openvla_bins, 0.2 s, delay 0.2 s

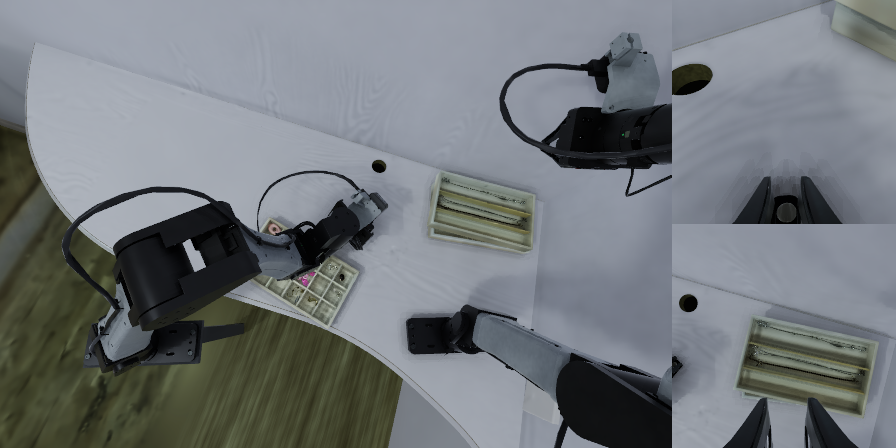R 312 -113 430, -5 -19 98, 100 3 6, 19. L 82 -33 703, 65 -43 63, 66 74 -17, 14. Camera 668, 7 -29 -95

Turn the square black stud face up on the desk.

128 128 128 128 128 128 50 124 122 113 130 115 134 26
